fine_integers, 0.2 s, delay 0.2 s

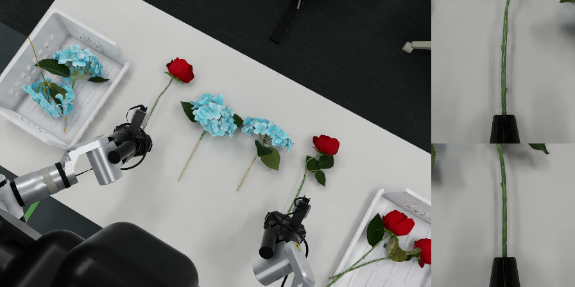R 343 -256 40, 50 2 -87, 5 -100 1, 4. L 339 273 41, 50 6 -86, 12 -99 0, 3. Camera 231 -73 1244, 17 10 -98, 51 -86 0
34312,-25607,4011,-30258,-802,-8116,390,33908,27340,4087,-29986,-1834,-8150,348

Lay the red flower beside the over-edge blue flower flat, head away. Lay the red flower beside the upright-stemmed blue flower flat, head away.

34252,-25472,2354,-30231,-829,-8128,0,33897,27386,2475,-29987,-1831,-8140,0
